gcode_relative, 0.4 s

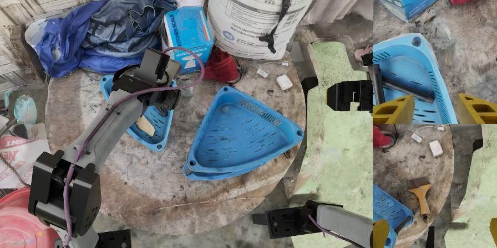R 277 -362 302, 46 -2 -89, -4 -100 0, 94. L 405 61 118, 35 -35 -87, -52 -84 13, 39. Camera 65 92 832, 32 -10 -94, -12 -99 7

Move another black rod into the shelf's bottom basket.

T2 G91 G1 X24.4 Y15.2 Z-5.2 A12.8 B-2.2 C2.5 S45.3
